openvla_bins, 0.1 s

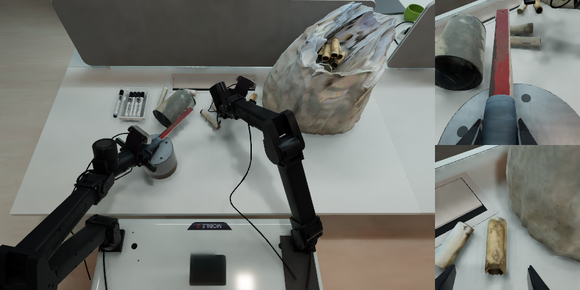R 117 -186 1052, 50 -34 80, 81 50 -30, 54. L -214 -1 864, 54 -41 74, 79 55 -27, 26. Camera 879, 1 -51 -86

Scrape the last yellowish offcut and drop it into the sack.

128 128 128 128 128 128 159 128 128 128 128 128 128 0
